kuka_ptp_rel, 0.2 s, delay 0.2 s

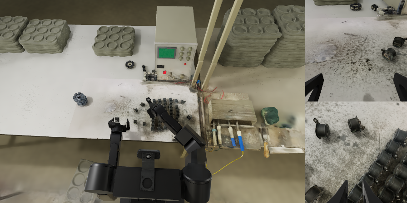R joints -43 10 53 -78 -37 -8 66, 532 15 84, 42 33 -84, 62 -78 0, 20. L joints -3 -6 2 105 4 0 -31, 453 233 93, 95 1 -32, 0 -100 -2, 99. Camera -95 -35 1268, 51 3 -86, 3 -100 -1

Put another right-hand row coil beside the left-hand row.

R: PTP_REL {A1 3.62, A2 8.01, A3 -3.79, A4 -4.93, A5 -2.89, A6 4.98, A7 -0.98}
R: GRIP(20.9)
